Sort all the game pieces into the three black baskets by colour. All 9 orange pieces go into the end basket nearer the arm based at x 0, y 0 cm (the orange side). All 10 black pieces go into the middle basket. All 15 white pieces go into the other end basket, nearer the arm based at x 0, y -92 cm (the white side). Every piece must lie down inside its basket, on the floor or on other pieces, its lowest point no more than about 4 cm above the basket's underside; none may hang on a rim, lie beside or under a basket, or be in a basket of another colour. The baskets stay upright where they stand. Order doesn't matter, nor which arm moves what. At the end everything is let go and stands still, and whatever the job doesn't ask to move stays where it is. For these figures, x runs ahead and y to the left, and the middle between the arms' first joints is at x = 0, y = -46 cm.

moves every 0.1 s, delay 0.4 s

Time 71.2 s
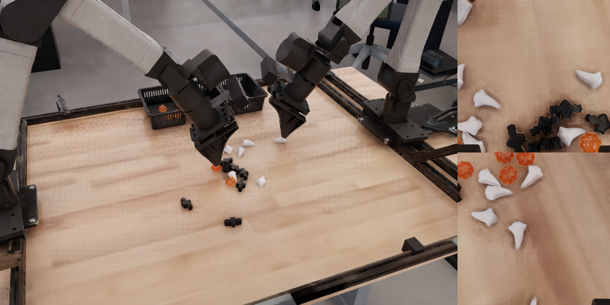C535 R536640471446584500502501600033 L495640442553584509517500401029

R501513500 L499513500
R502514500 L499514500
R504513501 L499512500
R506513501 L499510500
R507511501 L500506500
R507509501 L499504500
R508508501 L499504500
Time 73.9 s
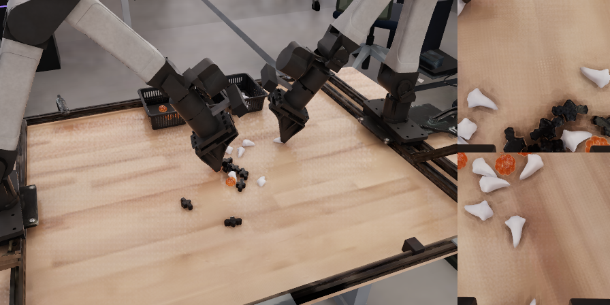C535 R537645471446584500502501600017 L496645442554584510517500401019

hold
L498500499
hold
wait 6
R497485500500500502490 L500487499
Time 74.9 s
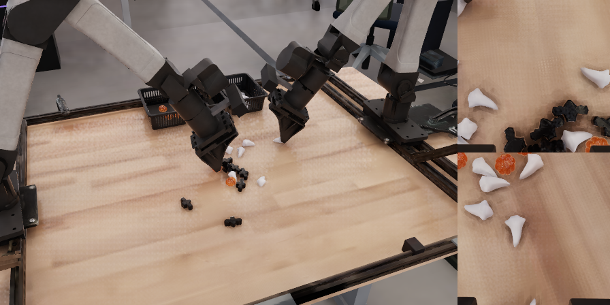C535 R537645471446584500502501600016 L496645442554584510518500402019

R495470500500500503490 L501474500501501499490
R495447503499499503490 L502468500
R495431507499498502490 L508463503502501496490
R493437526500493494490 L510457508503500494490
R495452543502488485490 L509453512504500494490
R491480561503481478490 L507450513504500494490
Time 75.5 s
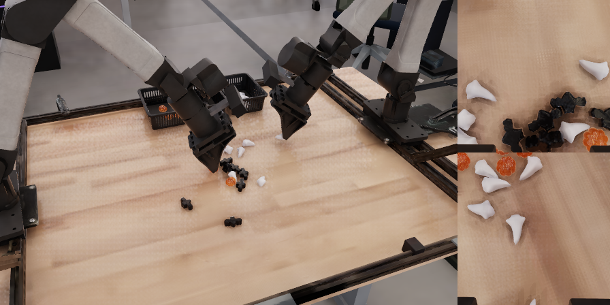C535 R537640471445584500502501600017 L493644441551586508518499402019

R490500567503475474490 L506449513504501494490
R486510568502470475490 L496457519503500496490
R482509567502468477490 L486465523502499498490
R478522557502470483490 L480470527
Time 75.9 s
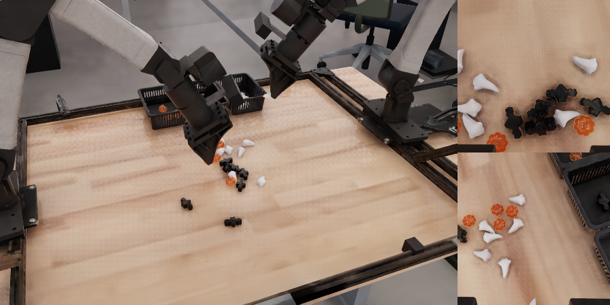C535 R528616482442582500501501600016 L491637441549587508518499402019

R476539548503473488490 L479471528501499499490
R490558526501480490490 L480473529502500498490
R499567510499487491490 L480475529502500499490
R499554501499492496490 L481476530502500498490
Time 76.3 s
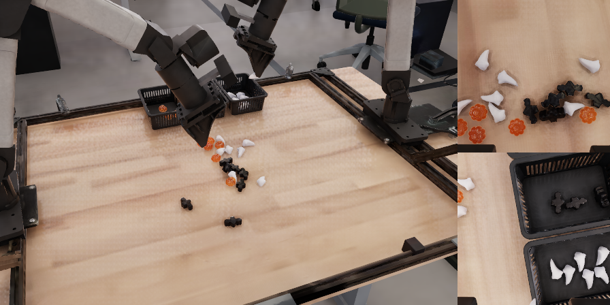C535 R520616509463593494482499598016 L486629445548587510521499402019

R494541501500495500490 L481476531503500499490
R491526502500497503514 L483483534502500500490
R489517502500498503512 L484489536501500501490
R492511501500499502511 L486489538501499501490
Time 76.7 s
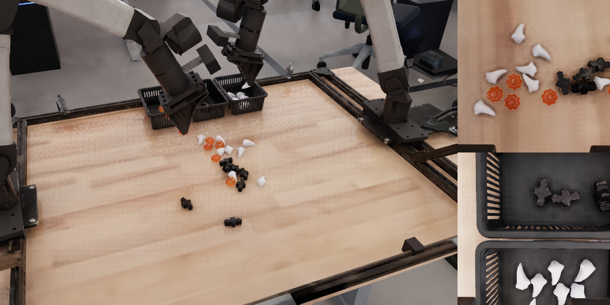C535 R517631518476596490466501594016 L475626453543590511527499404019

R495508499 L485492538500499502490
R495487500500499502500 L481491552499497505490
R494467501501499504500 L478488567499496506490
R499447496500498504500 L480490582500495507490
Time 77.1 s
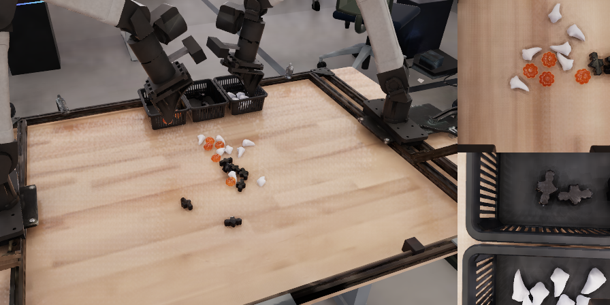C535 R517636519475596490463501593029 L466624462538592512533499405019

R502432491500497505500 L482495586501495508490
R517447467499494505500 L488516572500497508490
R532471443497492504500 L492535557499498508490
R544498423495488501500 L495549532498501506490
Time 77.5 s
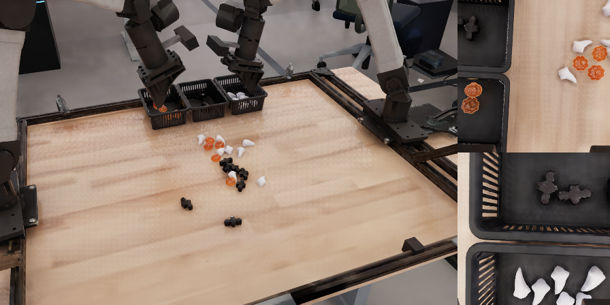C535 R517633519476596489463501593027 L458622479531594512541498409019

R545512418494486500500 L500553520499503503490
R530513421495487503505 L503539515502503500490
R517508422496487506505 L507526518505503497490
R499509421496487506505 L510513519507503496514
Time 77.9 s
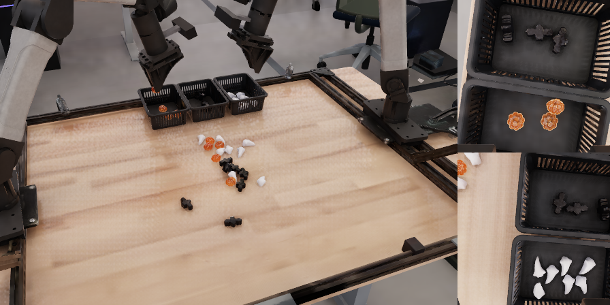C535 R523616509469595489457496590027 L453628502523596513549500413019

R488512421497488505500 L510507519507503496512
R478512422497490505500 L509503517506502497511
R474511421497491505500 L507500515505502497500
R471513424497493505500 L506478515506502497500
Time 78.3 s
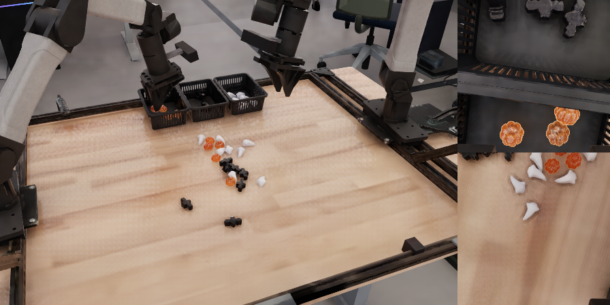C535 R536619482475595480440501580031 L452640501519598508548498412019

R467512425496495506500 L506457516508502496500
R469518441496498506500 L508436511508500495500
R473524456497501504500 L509421506508499494500
R480519476498503503500 L521431484509496493500
